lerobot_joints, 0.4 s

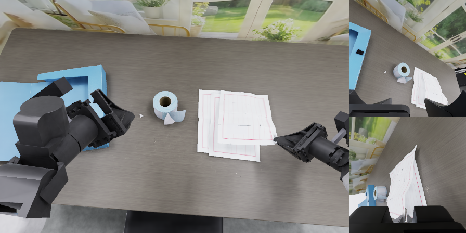R joints -29 106 72 -25 -50 17, 401 -289 106, 67 51 -55, -18 -60 -78, 7. L joints -3 71 73 -34 10 -36, 356 150 266, 82 -22 -53, 16 -80 57, 70. Camera 151 3 749, 43 4 -90, 9 -100 0
{"right_j1.pos": -29.5, "right_j2.pos": 105.6, "right_j3.pos": 71.7, "right_j4.pos": -24.5, "right_j5.pos": -50.2, "right_j6.pos": 17.1, "right_grip.pos": 9, "left_j1.pos": -2.7, "left_j2.pos": 71.4, "left_j3.pos": 72.7, "left_j4.pos": -34.1, "left_j5.pos": 10.2, "left_j6.pos": -36.0, "left_grip.pos": 94}

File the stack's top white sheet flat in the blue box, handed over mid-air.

{"right_j1.pos": -26.2, "right_j2.pos": 101.3, "right_j3.pos": 78.9, "right_j4.pos": -27.0, "right_j5.pos": -55.7, "right_j6.pos": 32.5, "right_grip.pos": 0, "left_j1.pos": -4.7, "left_j2.pos": 70.0, "left_j3.pos": 69.5, "left_j4.pos": -28.0, "left_j5.pos": 12.0, "left_j6.pos": -49.7, "left_grip.pos": 94}
